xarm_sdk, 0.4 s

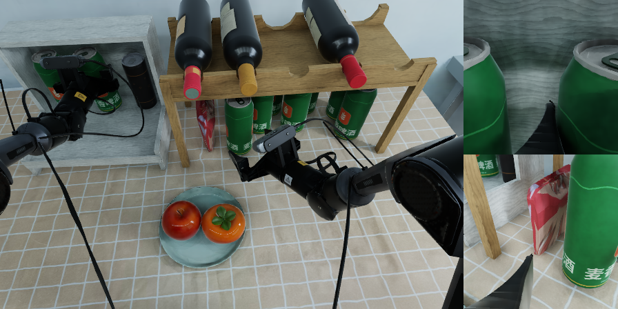R 433 -108 86, 83 50 -27, 51 -86 -1, 98. L 662 255 159, 99 -7 -13, -7 -100 2, 64. Camera 13 -37 595, 62 -4 -79, -10 -99 -3
right.set_servo_cartesian([433.2, -107.7, 86.0, -178.2, -74.3, 29.1])
right.set_gripper_position(832)
left.set_servo_cartesian([662.1, 254.5, 158.7, 173.0, -82.6, 3.2])
left.set_gripper_position(548)

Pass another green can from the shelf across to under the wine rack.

right.set_servo_cartesian([425.2, -104.5, 96.1, -178.6, -74.4, 32.7])
right.set_gripper_position(847)
left.set_servo_cartesian([660.8, 253.9, 200.4, 154.7, -86.3, 21.4])
left.set_gripper_position(430)
